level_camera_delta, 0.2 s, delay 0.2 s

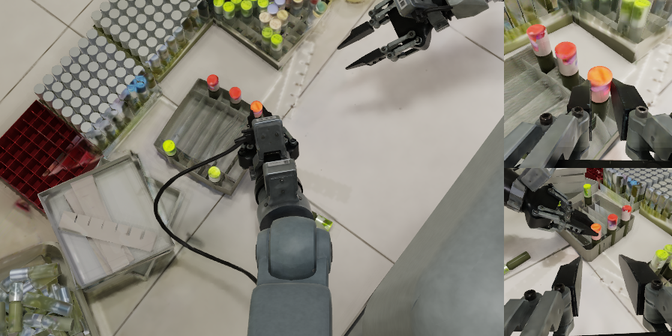R 144 938 430, -81 52 -29, -34 0 94, 34. L 9 1036 378, -16 50 85, 98 -1 19, 16. Camera 1108, 0 96 26, 100 0 0

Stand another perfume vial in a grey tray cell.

R499502489521486497501 L501494498501500501513
